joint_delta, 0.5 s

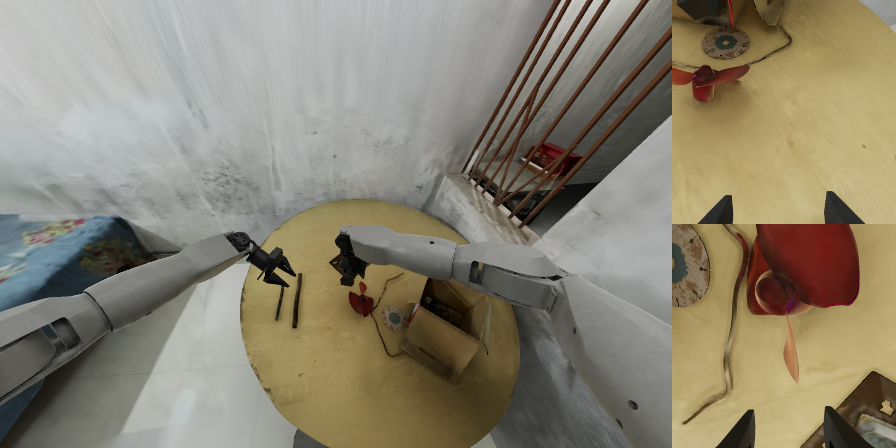R joints -69 -21 95 75 20 12 90, 586 -33 147, -10 -28 -96, 33 90 -29, 34. L joints 57 60 -79 -85 42 -15 77, 514 222 235, -32 -79 -53, -93 37 1, 43. Torso joints -240. Base. Camera 156 62 817, 74 0 -67, 0 -100 0

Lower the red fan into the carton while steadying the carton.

R518503508474504500483499 L500500500500500500500501 B500500500
